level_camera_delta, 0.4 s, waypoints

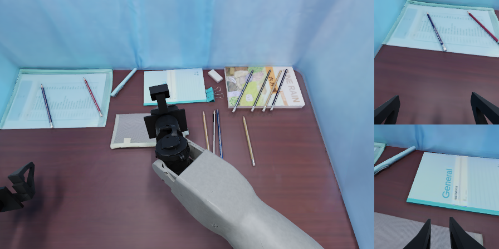R -68 490 285, -21 51 83, 97 0 24, 21. L -412 464 99, -15 51 85, 98 0 18, 79. Camera 553, 0 90 43, 100 0 0

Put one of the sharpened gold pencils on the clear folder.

R624515458484517497501 L500500500500500500501
